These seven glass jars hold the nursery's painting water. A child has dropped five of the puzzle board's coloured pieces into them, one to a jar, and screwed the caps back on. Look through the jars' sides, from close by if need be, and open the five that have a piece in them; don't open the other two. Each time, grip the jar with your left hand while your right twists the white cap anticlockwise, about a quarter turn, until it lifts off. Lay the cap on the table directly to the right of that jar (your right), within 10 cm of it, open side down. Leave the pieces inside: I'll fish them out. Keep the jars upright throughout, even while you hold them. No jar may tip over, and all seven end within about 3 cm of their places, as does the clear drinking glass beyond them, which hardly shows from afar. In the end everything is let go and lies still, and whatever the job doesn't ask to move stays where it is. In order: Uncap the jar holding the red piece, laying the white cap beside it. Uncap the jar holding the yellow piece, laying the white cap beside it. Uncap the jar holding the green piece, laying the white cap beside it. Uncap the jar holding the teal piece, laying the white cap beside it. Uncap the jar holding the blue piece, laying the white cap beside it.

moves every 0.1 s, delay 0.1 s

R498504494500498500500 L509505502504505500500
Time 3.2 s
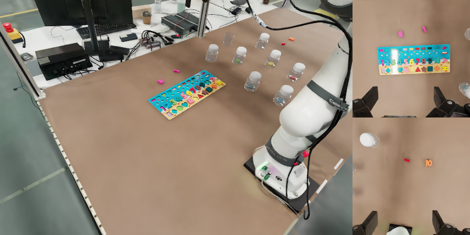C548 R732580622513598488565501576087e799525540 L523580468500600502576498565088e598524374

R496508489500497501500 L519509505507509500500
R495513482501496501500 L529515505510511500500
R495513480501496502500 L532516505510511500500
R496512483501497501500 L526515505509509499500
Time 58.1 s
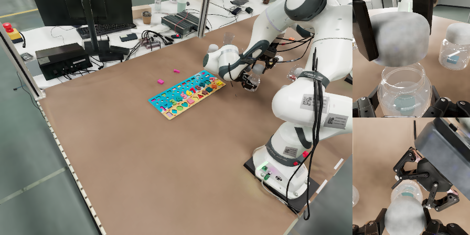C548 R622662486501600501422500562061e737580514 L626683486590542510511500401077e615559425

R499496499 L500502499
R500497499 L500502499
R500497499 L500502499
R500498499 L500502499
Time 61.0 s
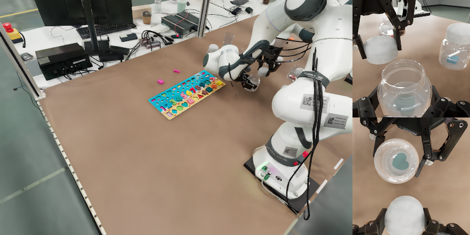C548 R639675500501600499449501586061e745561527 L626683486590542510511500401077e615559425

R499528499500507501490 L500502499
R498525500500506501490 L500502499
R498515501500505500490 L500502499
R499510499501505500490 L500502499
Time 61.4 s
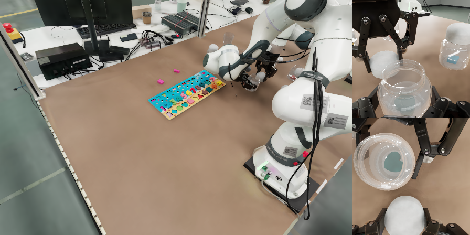C548 R639684500501600499457501590061e743565526 L626683486590542510511500401077e615559425

R499511499500505500490 L500502499
R499510500500504501490 L500502499
R498507499500503501490 L500502499
R499507499500503500490 L500502499
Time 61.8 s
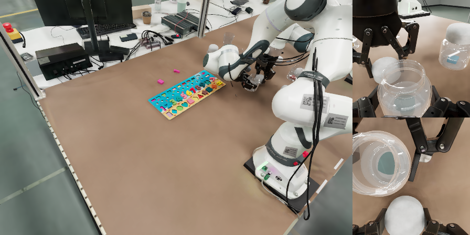C548 R638688500501600500463501593061e742567525 L626683486590542510511500401077e615559425

R500507498500503500490 L500502499
R499506500 L500502499
R499503500500501501526 L500502499
R500502499500501500526 L500502499
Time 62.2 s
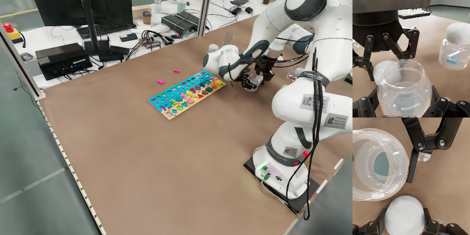C548 R638690500501600500466500594061e741569525 L626683486590542510511500401077e615559425

R500502499500501500526 L500502499
R500501499500500500520 L500502499
R499500500500500500511 L500502499
L500502499
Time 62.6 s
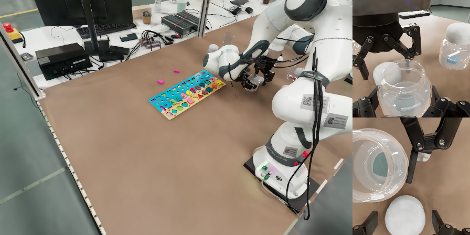C548 R638691499501600500467500594087e741569525 L626683486590542510511500401077e615559425

L500502499
L500502499
L500502499
L500502499
R500491499 L500502499500500500514
R500482500 L500502499500500500512
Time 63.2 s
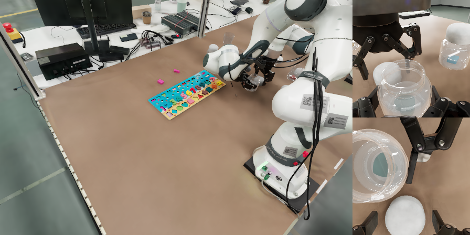C548 R638690499501600500467500594087e742568525 L626683486590542510511500401077e615559425

R502469500 L500502499500500500512
R503464499 L501499500501500499507
R505464495500505500500 L500485502
R507466492500510500500 L497477500
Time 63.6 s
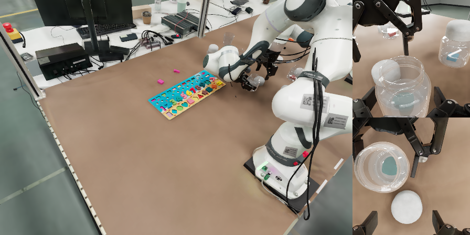C548 R638678499500600500469500595087e744563524 L626685486590543510511500401088e615559425

R511471485500513500500 L495464498
R513473480500515500500 L495458498
R513481479500514500500 L497458496e492469475
R513487480501512500500 L499461494499499500500e491469473
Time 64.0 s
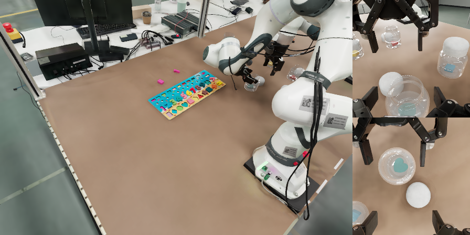C548 R641666492500600499488501599087e749555522 L624671486590543511511500401088e614551419

R511492483500511500500 L499467494
R512493481500511500500 L509473486499498501500
R512492480500512500500 L518480478
R512494482501510500500 L520484477500498502500
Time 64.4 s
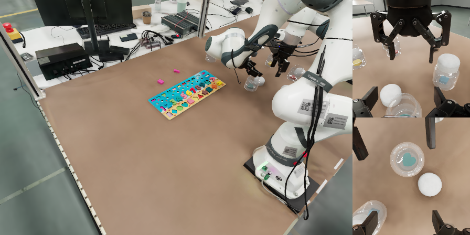C548 R646662484500600499505501600087e752551518 L625659482589544512513499401088e612541409

R511495481501510500500 L519491478
R511494482500512500500 L520499476500498501500
R511494482500511500500 L524504475499498501500e498486476
R512493481500510501500 L524507477500497502500
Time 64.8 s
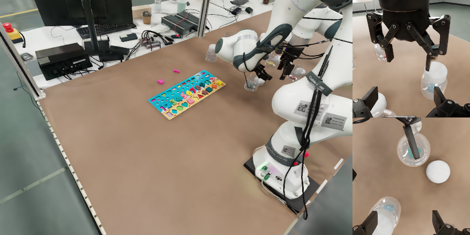C548 R650660475501600500521500598087e754548514 L634657472588546513515499401088e613533398

R513494481501511500500 L521508478
R512494481501511500500 L520512478500498501500
R510494484500510500500 L517513483
R508496488500509500500 L513510488501498501500
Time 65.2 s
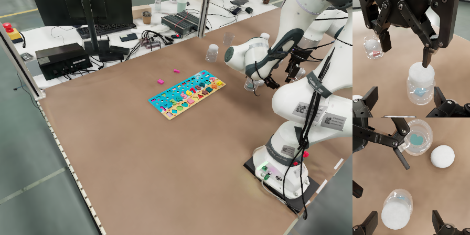C548 R654657467501600500536500593087e757546511 L642662463586548515518499402088e614530393

R507497492500507500500 L509509490
R506497491500506501500 L508508492500498500500
R505497494500505500500 L507506494
R504498496501504500500 L505506496
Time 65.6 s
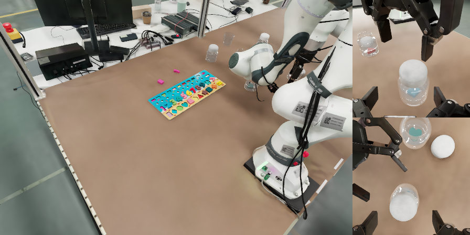C548 R657656462500600499545500589087e758545509 L646666459585549517520499402088e615530393

R503499496501504500500 L504505497500499500500
R503499496500504500500 L504504497
R503498497500504500500 L505504497
R503498498500505500500 L504504497501499500500
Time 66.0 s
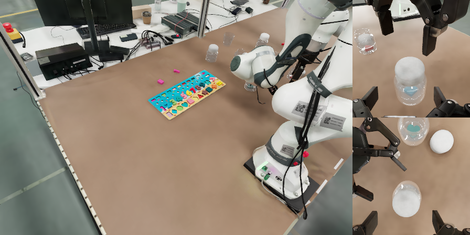C548 R658656460501600500551500586087e759544508 L647669457585550518521499402088e616530394

R503498497501504500500 L503504498
R503499499 L503501498
hold
R501500502
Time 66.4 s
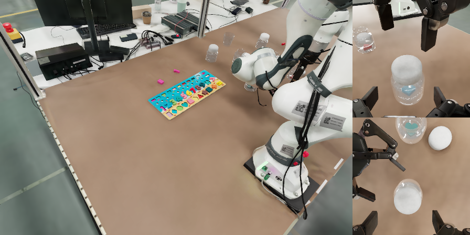C548 R658655459501600500554500584087e759544508 L648671456584550518521500402088e616530394

L501498501
hold
hold
hold
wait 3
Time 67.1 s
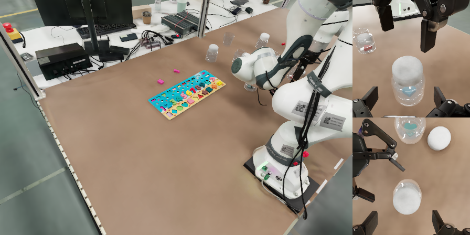C548 R659655459501600500554499584087e759544508 L648670457585550519521500402088e617531394

hold
R499512500 L507509502
R499524500 L515518504
R498532500 L522525505
R497527500 L520522506
R498517500 L515515506
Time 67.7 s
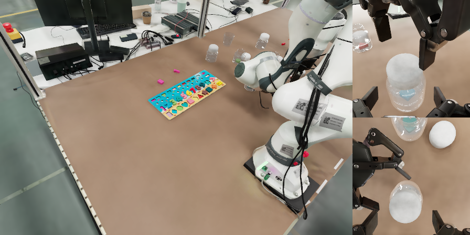C548 R659664460501600500554499584087e757547507 L654677457585550518521500402088e622534400

R499513499 L511511504
R499512499 L509511503e535514507
R498509500 L505508502e525511504
R498506500 L503506502e511506503
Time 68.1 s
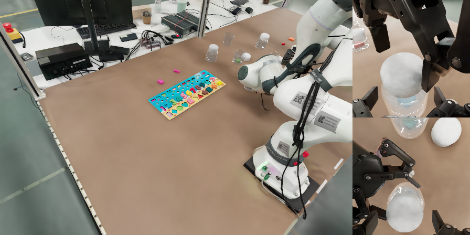C548 R659670459501600500554499584087e755549507 L659681459585550518521500402088e634539403

R499506500 L502503502e501502502
R499508499 L505505502e502503503
R499509500 L506507502e503504504
R498508500 L506507502e503504504
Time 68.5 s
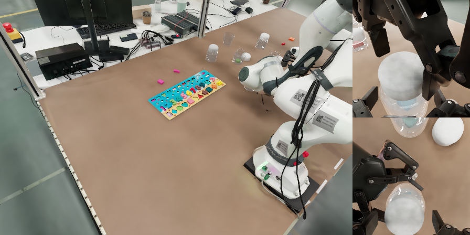C548 R659672459501600500554499584087e754550507 L661682459585550519522500402088e639542403

R498505500 L503504501e502503503
R499502499500500501460 L502503501500500500460e502502501
R499498499500500501460 L501502501500500500460
R499499500500500500460 L500502501500500500460
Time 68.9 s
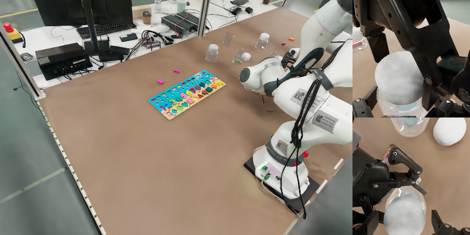C548 R659673459500600500554500584080e754551507 L663684460585550519522500402081e640543404

R500499501500500500460 L500502500499500501460
R500501501500500500460 L500502500499500501460
R500501500500500500460 L500502500499500501460
R499501500500500500460 L500502500
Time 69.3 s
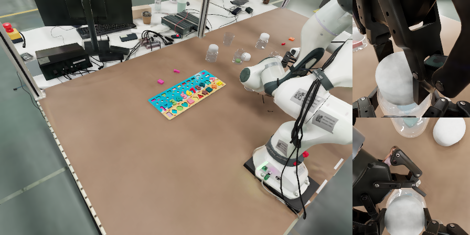C548 R659673459500600500554500584061e754550507 L663683460585550519522500402077e641543404

R499501500500500500460 L500502500
L500502500
L500502500
R499499500500494500490 L500502500
R499496500500488500490 L500502500
R500496500500479500490 L500502500
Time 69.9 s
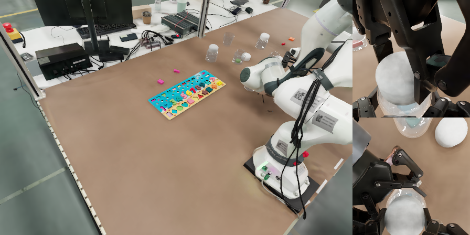C548 R659673460500600500549500587061e754550507 L663683460585550519522500402077e641543404

R499497500500473500490 L500502499
R499497499500464500490 L499502499
R499496499500457500490 L499502499
R499496499499452499490 L499502499
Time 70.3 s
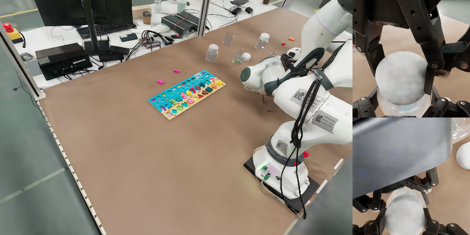C548 R659673460500600501504499600061e753551509 L663683460584550519522500402077e641543404

R499497500499448499490 L499502499
R499497500500449499490 L499502499
R499497500500451500490 L499502499
R498492500500465500490 L499502499
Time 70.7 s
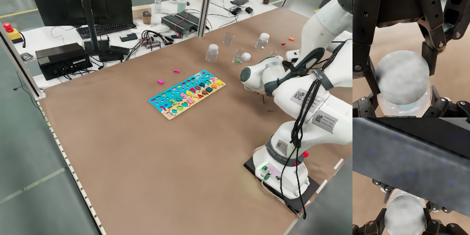C548 R659672459500600500434500575061e751552514 L663683460584550519522500402077e641543404

R498488500499478500490 L499502499
R498475500500490500490 L499502499
R499465500 L499502499
R499474500 L499502499
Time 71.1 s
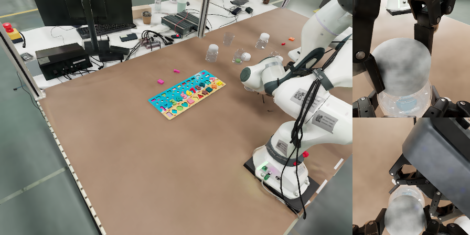C548 R658666459500600500416500554061e752551516 L663684460584550519522500402077e641543404

R501492500 L500502499
R502506500 L500502499
R499503500 L500502499
L499502499
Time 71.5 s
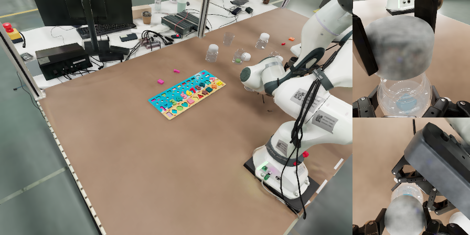C548 R658662459500600500416500554061e753549516 L663684460584550519522500402077e641543404

L499502499
L500502499
L500502499
R512498510 L499502499
R524497519 L499502499
R523497518 L499502499
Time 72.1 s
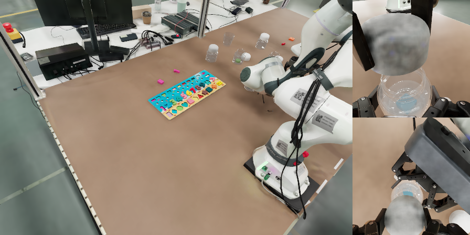C548 R661661462501600501416500554061e755548517 L663684460584550519522500402077e641543404

R522500516499501500490 L500502499
R524504516 L500502499
R529504523499501500490 L499502499
R519501515 L499502499
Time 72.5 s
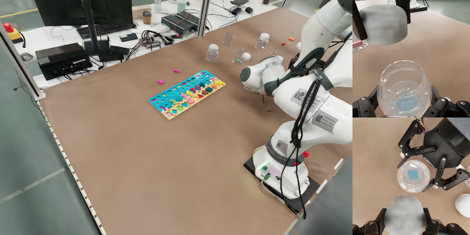C548 R671662470501600501417501555061e762541520 L663684460584550519522500402077e641543404

R508515504 L499502499
R502530498499501500490 L500502499
R502541502 L500502499
R500524503 L499502499
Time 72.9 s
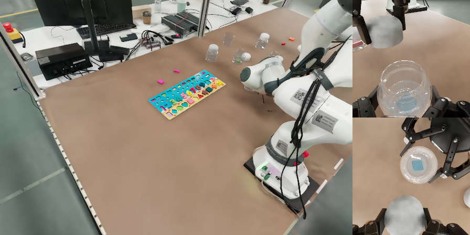C548 R675669473501600500417501556061e763539522 L663684460584550519522500402077e641543404

R498519500500501501490 L499502499
R498521499 L499502499
R499529499500501500490 L500502499
R498525499 L500502499
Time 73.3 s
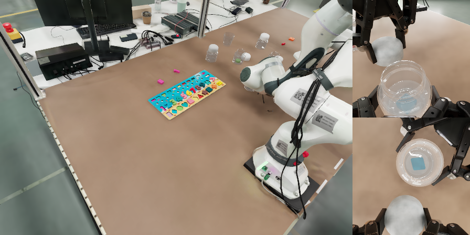C548 R676679473501600500418501557061e759543522 L663684460584550519522500402077e641543404

R496515500 L499502499
R498511499501501501490 L499502499
R498512499 L500502499
R498510500 L499502499
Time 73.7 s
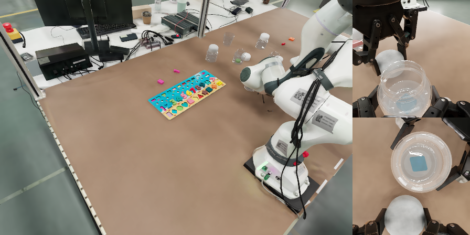C548 R675686473501600500418500557061e755547521 L663684460584550519522500402077e641543404

R498508500 L499502499
R498508500 L500502499
R499509499499501500490 L500502499
R498507499 L499502499
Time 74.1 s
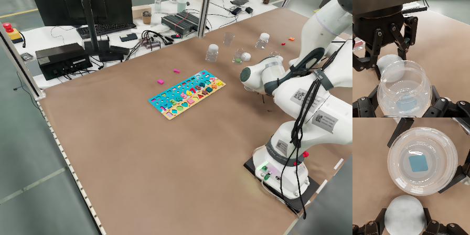C548 R675689473501600500418500558061e754549521 L663684460584550519522500402077e641543404

R498504500500501500526 L499502499
R498502499500500500526 L499502499
R500502499500500500526 L499502499
R499502500500500500520 L499502499
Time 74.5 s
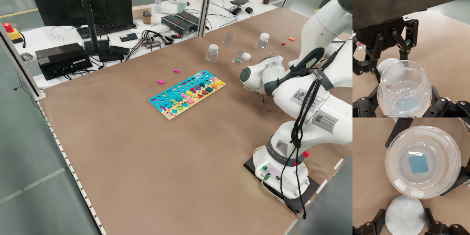C548 R675690473501600500419501558072e753550521 L663684460584550519522500402077e641543404

R499501501500500501510 L499502499
L499502499
L499502499
L500502499
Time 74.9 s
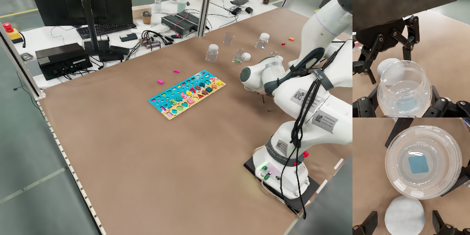C548 R675691473500600500418500558087e753550521 L663684460584550519522500402077e641543404

L500502499
L499502499
L499502499
L499502499
R500491500 L499502499500501500514
R500483500 L499502499500501500511
R501470500 L499502499500500500511
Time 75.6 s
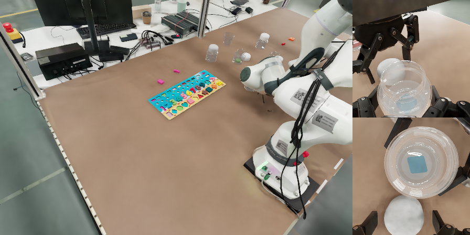C548 R674689473499600500419499558087e754549521 L663684460584551518522500402079e641543404

R502465499 L500500500500500499506
R502477500 L501498501e509504499
R503478500 L496492500e506499495
R503475499 L491486499
